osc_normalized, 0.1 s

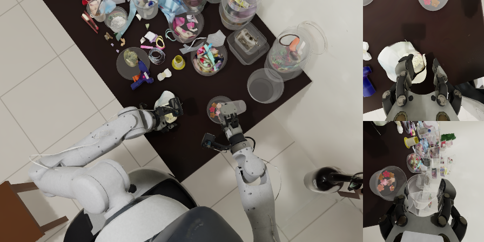R 452 196 163, 32 92 -24, 30 15 94, 75. L 291 310 58, 53 -23 -81, -35 -93 3, 44. Camera 198 145 1459, 8 9 -99, 76 -65 0

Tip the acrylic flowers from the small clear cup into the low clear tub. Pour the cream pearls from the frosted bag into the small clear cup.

[0.000, 0.000, 0.000, 0.000, 0.000, 0.000, 0.44, 0.000, 0.000, 0.000, 0.000, 0.000, 0.000, 0.34]
